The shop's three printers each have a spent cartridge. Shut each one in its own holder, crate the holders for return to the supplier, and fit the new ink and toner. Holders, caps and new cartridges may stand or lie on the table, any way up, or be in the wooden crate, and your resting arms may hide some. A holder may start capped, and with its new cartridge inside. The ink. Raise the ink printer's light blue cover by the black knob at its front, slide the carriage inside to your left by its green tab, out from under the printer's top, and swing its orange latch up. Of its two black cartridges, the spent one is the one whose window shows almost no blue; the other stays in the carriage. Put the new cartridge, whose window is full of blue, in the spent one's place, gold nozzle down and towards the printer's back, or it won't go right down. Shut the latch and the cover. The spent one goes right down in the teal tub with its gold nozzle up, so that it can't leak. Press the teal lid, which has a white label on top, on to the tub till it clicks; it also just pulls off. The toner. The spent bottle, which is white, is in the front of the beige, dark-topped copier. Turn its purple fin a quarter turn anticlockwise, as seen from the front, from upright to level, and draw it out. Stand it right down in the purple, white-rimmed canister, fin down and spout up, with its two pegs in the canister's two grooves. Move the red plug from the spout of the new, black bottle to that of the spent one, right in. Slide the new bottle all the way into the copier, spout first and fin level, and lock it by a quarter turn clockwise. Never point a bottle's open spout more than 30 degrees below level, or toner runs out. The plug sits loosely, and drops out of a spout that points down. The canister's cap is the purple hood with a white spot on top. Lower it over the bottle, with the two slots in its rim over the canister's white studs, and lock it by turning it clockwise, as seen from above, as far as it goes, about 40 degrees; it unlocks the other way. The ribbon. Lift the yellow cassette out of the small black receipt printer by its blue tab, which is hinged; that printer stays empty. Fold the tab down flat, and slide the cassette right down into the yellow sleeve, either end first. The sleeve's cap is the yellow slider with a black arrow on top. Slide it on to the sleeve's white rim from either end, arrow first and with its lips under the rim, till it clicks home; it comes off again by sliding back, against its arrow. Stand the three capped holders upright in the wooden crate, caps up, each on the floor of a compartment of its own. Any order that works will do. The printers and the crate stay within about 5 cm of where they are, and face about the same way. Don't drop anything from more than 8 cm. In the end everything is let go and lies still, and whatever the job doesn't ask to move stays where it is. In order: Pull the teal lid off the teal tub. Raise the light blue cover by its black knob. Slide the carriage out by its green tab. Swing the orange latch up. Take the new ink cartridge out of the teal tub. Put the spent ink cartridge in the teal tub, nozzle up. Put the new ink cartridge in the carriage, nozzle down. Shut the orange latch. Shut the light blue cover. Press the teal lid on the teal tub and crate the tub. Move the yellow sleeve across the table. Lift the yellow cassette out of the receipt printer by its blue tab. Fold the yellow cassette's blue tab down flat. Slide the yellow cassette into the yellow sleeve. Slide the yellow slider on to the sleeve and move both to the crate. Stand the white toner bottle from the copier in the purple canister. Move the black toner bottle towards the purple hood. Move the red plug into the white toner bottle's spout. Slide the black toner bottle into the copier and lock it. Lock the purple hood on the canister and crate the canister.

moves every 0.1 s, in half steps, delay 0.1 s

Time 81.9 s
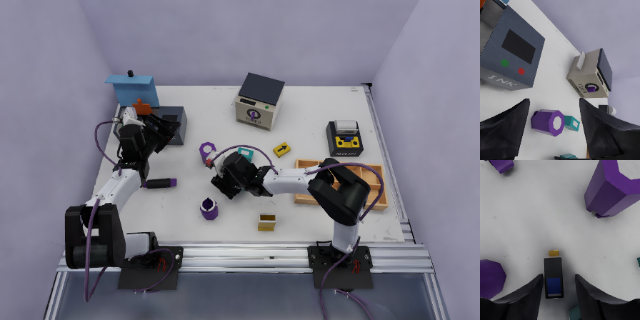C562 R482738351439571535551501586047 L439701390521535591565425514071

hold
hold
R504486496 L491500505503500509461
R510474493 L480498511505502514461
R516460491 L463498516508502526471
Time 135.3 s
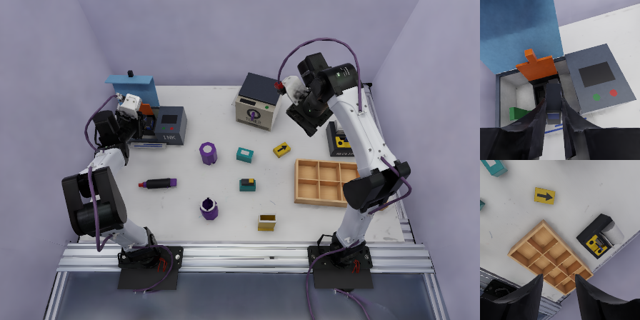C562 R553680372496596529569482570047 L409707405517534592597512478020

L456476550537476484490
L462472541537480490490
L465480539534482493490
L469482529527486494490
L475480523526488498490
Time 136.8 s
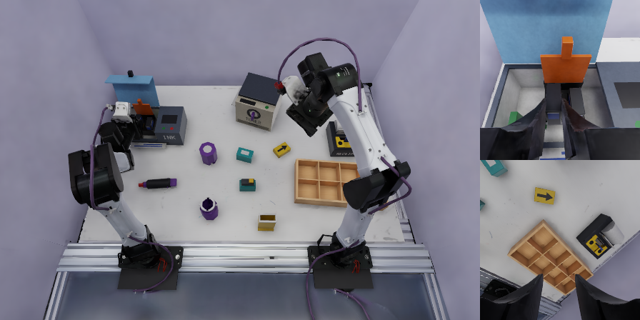C562 R553680372496596529569482570047 L400718412505520598600499496020

L491474511515496505490
L491474511515496505490
L493474510514498503490
L494474508511498503490
L497478506510500502490
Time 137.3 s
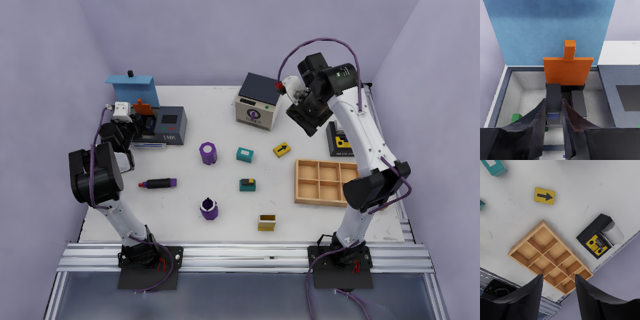C562 R553680372496596529569482570047 L400717413503517599600499497020

L497486503507500502490
L499490501
hold
hold
L501504499
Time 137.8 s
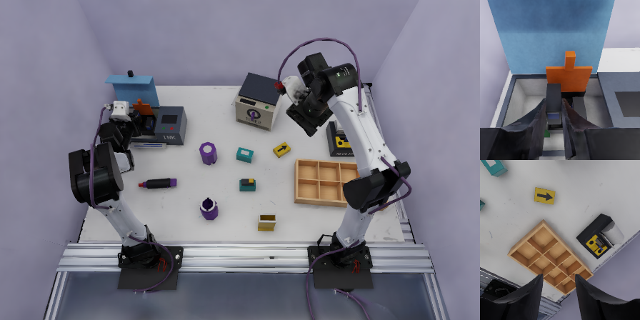C562 R553680372496596529569482570047 L399714414503512599600501497020

L501504499
L501504499
L501504499
L501504499
L501504499
L501504499
L501504499
L501504499
L503504500
L503504500
L503504500
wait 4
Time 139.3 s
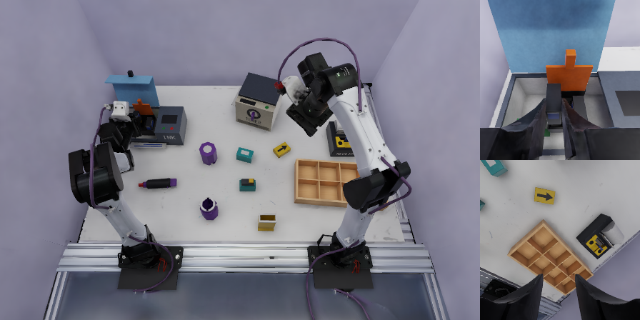C562 R553680372496596529569482570047 L399714413503513599600500497020

hold
L504504502
L508508500
L511514500500502500490
L507512499
L507506502
L507500502
L507496504
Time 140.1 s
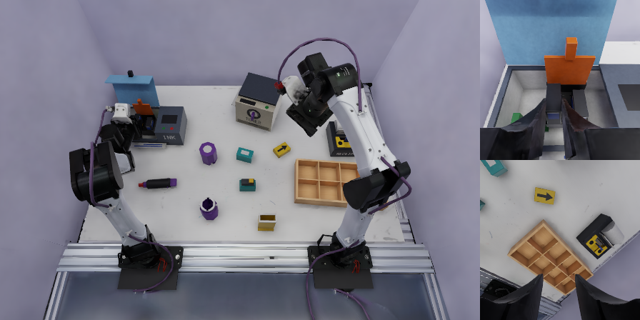C562 R553680372496596529569482570047 L399718413503516599600499497020

L507498504506500503490
L507498504506502503490
L507496504506500503490
L504498504507500502490
L503502503507500502490
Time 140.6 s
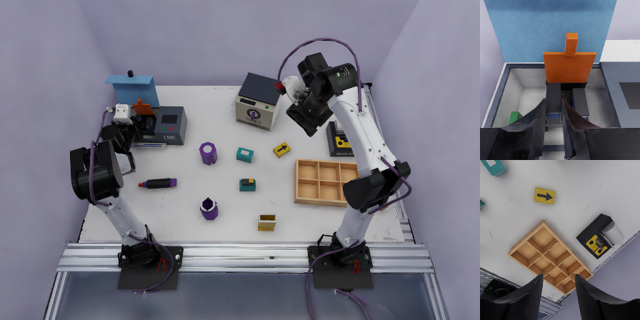C562 R553680372496596529569482570047 L399719413503516599600499497020

L501504501508500503490
L497504500510498502490
L497504500513498502490
L497506500513498502490
L500510500513498499490
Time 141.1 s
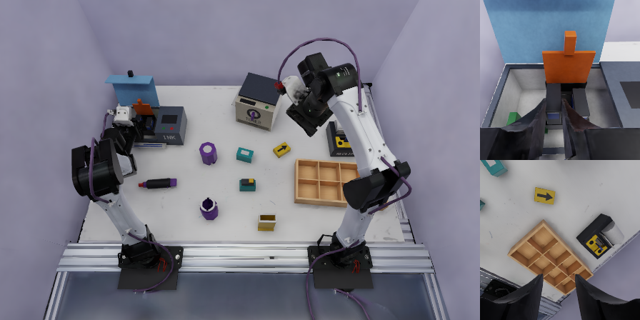C562 R553680372496596529569482570047 L399720413504511599600500496020

L501514499511498500490
L502516496510498499490
L500516494510498499490
L499510493510498499490
L500508494510498499490
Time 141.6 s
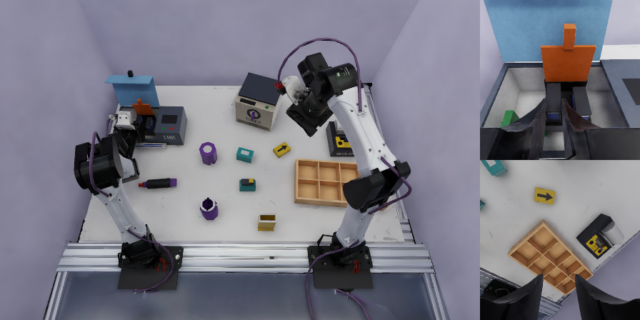C562 R553680372496596529569482570047 L400722413504505600600500496020

L500508494507498499490
L499512496
L499510496
L500506497
L500504497
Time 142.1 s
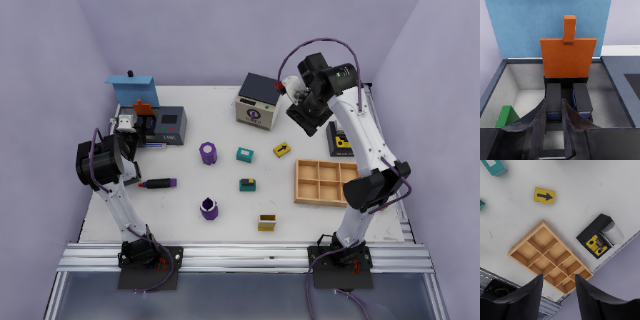C562 R553680372496596529569482570047 L400724413503502600600500497020

hold
hold
hold
hold
hold
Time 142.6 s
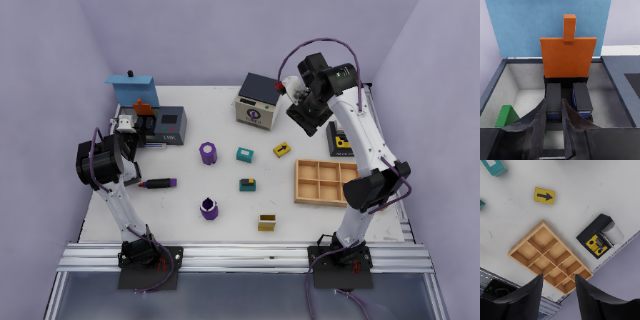C562 R553680372496596529569482570047 L400724413503501600600500497020

hold
hold
hold
hold
hold
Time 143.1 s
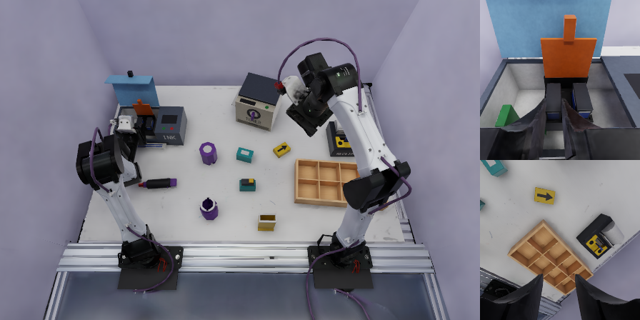C562 R553680372496596529569482570047 L400724413503501600600500497020

L499502499499500501514
L499502499499500501512
L499502499499500501511
L498496504
L497494506
L497494506
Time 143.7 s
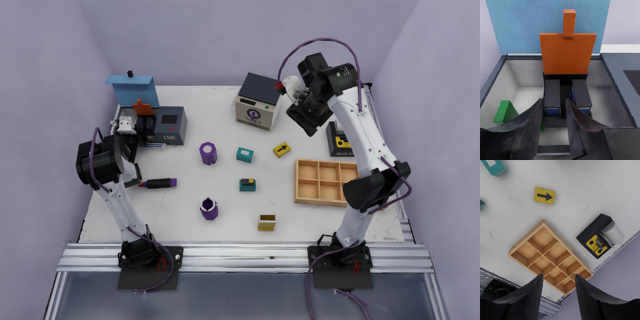C562 R553680372496596529569482570047 L400725412503502600600499497031

L497494506
L497494506
L498494504
L498494504
L498494504
L498496504
L498496504
L500496503
L499496501
L500496500
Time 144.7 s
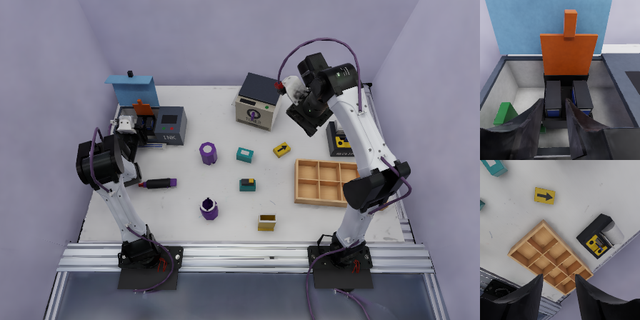C562 R553680372496596529569482570047 L400725413503502600600500497031

L500496500
L500494500
L500496500
L500496500
L500496500
L500496500
L500496500
L500496500
L500496500
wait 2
L500496500
hold
L500496500
L500496500
L501490483
L500484467
L499480449
L502476438
L503458451494502500500
L505444465486502500500
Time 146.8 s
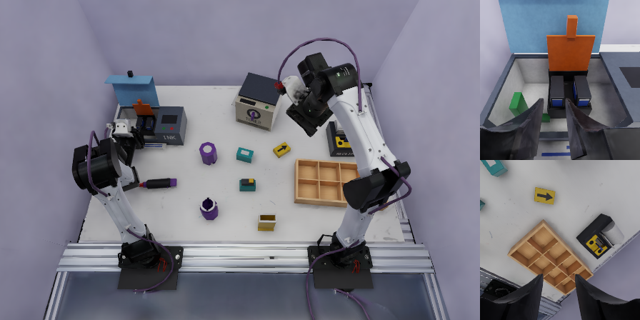C562 R553680372496596529569482570047 L398722406502501600600500498031

L514420495475502499476
L524420513462502497476
L523432530448502494483
L524450538438500492500
L523498539427498489500
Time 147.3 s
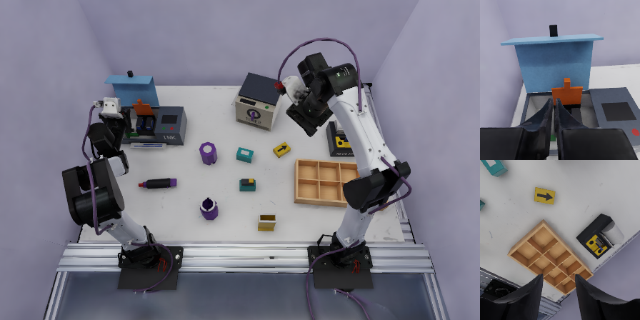C562 R553680372496596529569482570047 L399692409504501600600506496005

L522534537417496488500
L523570530417494490500
L521592522421494492500
L520610509428494494500
L516604496441496493500
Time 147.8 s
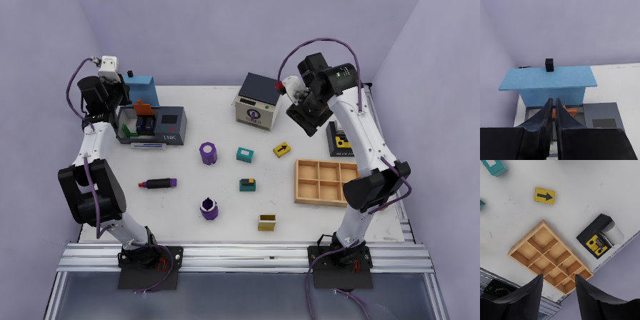C562 R553680372496596529569482570047 L402682421504529596600503495005

L513584493452496496500
L514564495460498499500
L517552503465498500500
L520550506467500500500
L520552506467500500500
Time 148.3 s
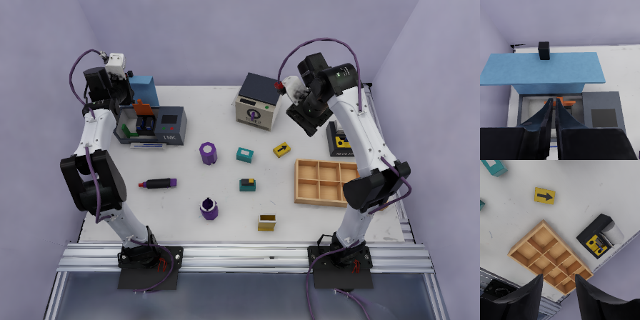C562 R553680372496596529569482570047 L403690423503548588600501496005

L517554501467500500500
L513548496473498501500
L512544492477498499500
L512540489483498499500
L510534493486500500500
